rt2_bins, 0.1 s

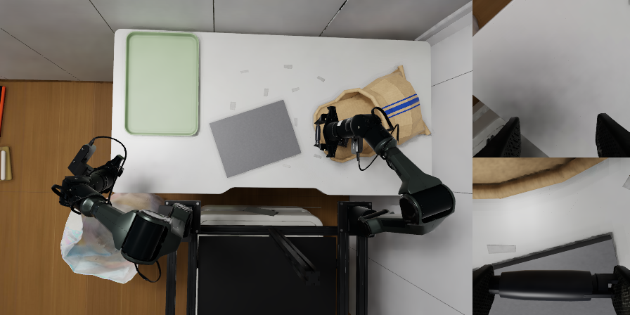R 285 -153 95, 0 27 -96, -100 2 0, 71. L 138 513 133, 17 -11 -98, 78 -59 20, 44. Camera 160 190 1116, 4 -6 -100, 2 -100 6

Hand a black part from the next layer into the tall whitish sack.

0 127 136 130 133 127 133 179 135 119 130 125 124 123 142
